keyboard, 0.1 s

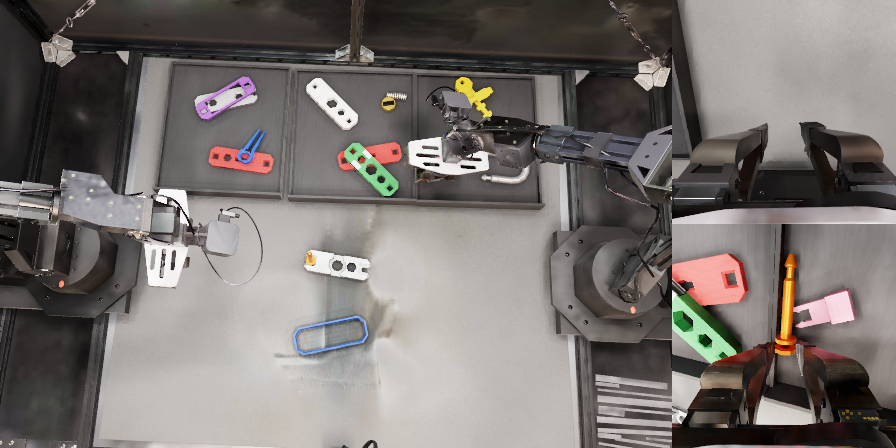R 166 1039 341, -28 96 1, 96 28 3, 18. L -255 960 188, 0 100 0, -5 0 -100, 26. Camera 1061, 0 97 23, 100 0 0

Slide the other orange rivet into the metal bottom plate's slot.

R> x18
